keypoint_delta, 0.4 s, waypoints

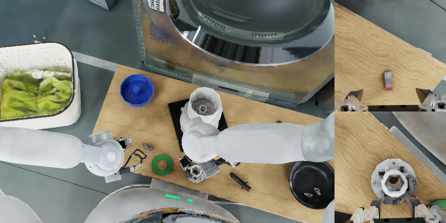R 82 1099 195, -1 100 -1, -88 -1 -48, 37. L -180 1091 258, -9 94 33, -97 0 -25, 80. Camera 1264, 0 95 32, 100 0 0

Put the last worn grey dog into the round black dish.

R501500501497501498505501504 L500500500495500499504500502
